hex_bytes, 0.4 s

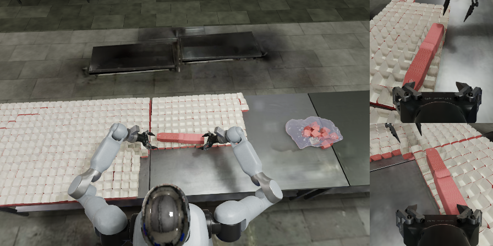R 108 1299 632, -62 75 21, 33 0 95, 92. L -191 1295 635, 65 74 17, 26 0 -97, 94. Camera 1451, 0 86 52, 100 0 0

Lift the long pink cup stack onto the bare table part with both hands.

9919AFA839916905E71D79E35E9AEB61F66AA7E1ED
